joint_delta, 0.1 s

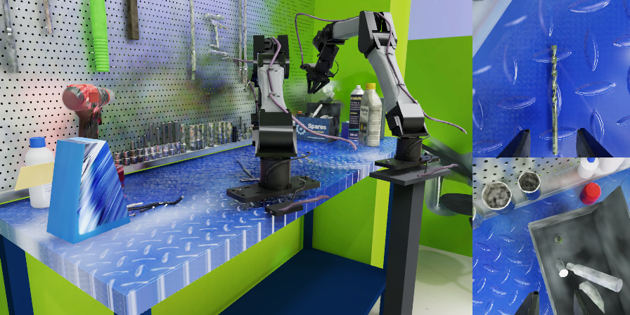R joints -17 124 124 -60 -8 -17, 518 -367 206, 52 -2 -86, 1 -100 3, 20. L joints -35 147 130 -53 -1 -2, 474 -97 39, 29 -18 -94, -54 -84 0, 27. Camera -555 672 241, 83 -52 -21, -53 -85 -1

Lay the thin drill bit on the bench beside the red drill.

R500500500500500500499 L500522508501500499501
